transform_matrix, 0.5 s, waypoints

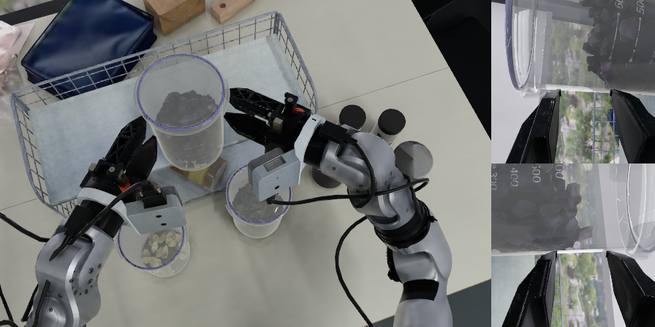R 384 -62 318, 74 65 -14, 23 -5 97, 37. L 381 44 320, 77 -62 -14, -22 -5 -97, 36. Camera 128 7 846, 32 -11 -94, -32 -95 0
right matrix: -0.629 0.227 0.743 0.384 0.755 -0.047 0.654 -0.062 0.183 0.973 -0.142 0.318; gripper: 0.037
left matrix: -0.601 -0.223 0.768 0.381 -0.779 -0.050 -0.624 0.044 0.178 -0.974 -0.143 0.320; gripper: 0.036

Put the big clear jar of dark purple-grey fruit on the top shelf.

right matrix: -0.616 0.195 0.763 0.444 0.773 -0.034 0.633 -0.060 0.149 0.980 -0.130 0.294; gripper: 0.036
left matrix: -0.576 -0.185 0.796 0.441 -0.807 -0.029 -0.590 0.035 0.132 -0.982 -0.133 0.295
